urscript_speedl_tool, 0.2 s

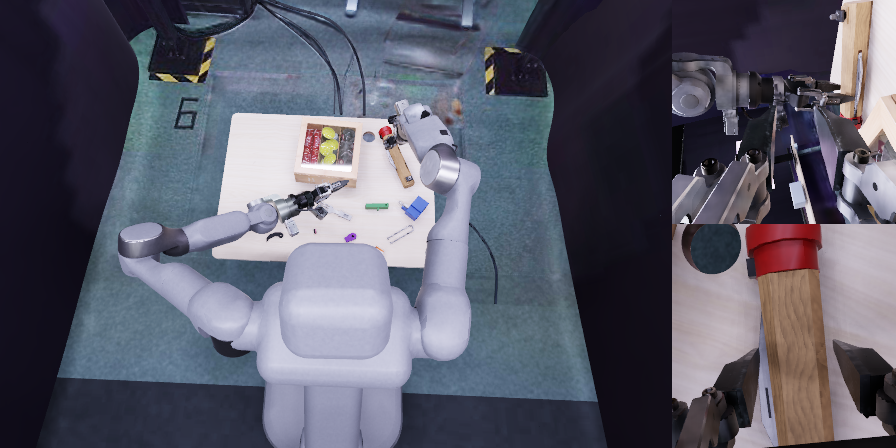R 222 1331 733, -9 97 23, 94 0 35, 52. L 33 1191 521, 88 15 46, -21 97 8, 26. Camera 1374, 0 95 30, 100 0 0

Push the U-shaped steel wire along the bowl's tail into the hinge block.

speedl(in_tool([-0.032, -0.004, -0.139, 0.06, -0.06, -0.36]), a=5) # right
rq_move(100) # right
speedl(in_tool([-0.017, 0.030, -0.054, -0.24, 0.17, 0.24]), a=5) # left
rq_move(182) # left
